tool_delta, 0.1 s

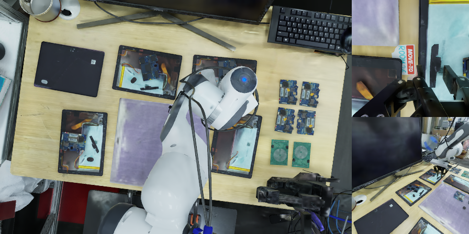R 178 1070 68, 1 100 -5, 12 5 99, 33. Camera 1103, 0 100 -1, 100 0 0

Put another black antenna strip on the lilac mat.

R501503498499501498499
